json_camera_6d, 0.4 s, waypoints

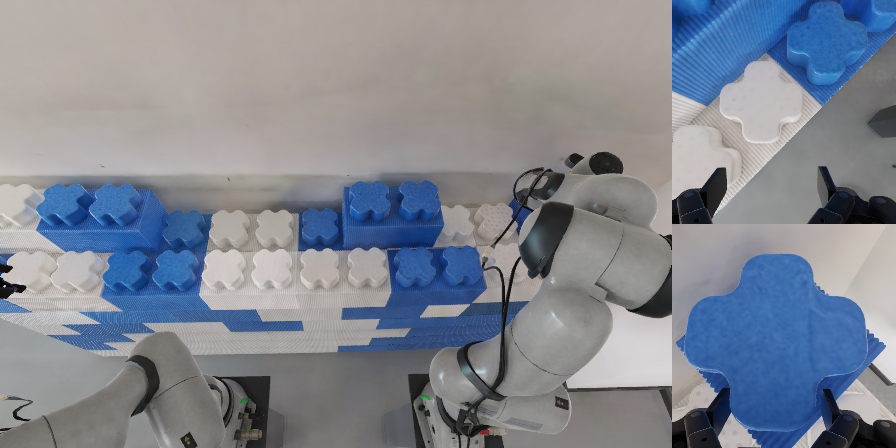R 675 -57 1147, 23 20 95, 75 58 -31, 78. L -851 147 985, 19 29 94, 72 60 -33, 78. Camera 2019, 2 -51 -86
{"right": {"position": [0.675, -0.057, 1.147], "rotation": [0.615, -0.788, 0.018, 0.753, 0.581, -0.310], "gripper": 0.078}, "left": {"position": [-0.851, 0.147, 0.985], "rotation": [0.663, -0.742, 0.093, 0.723, 0.605, -0.333], "gripper": 0.078}}

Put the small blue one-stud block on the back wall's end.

{"right": {"position": [0.662, -0.075, 1.054], "rotation": [0.616, -0.787, 0.026, 0.753, 0.579, -0.313], "gripper": 0.078}, "left": {"position": [-0.851, 0.147, 0.984], "rotation": [0.663, -0.743, 0.092, 0.723, 0.605, -0.333], "gripper": 0.078}}
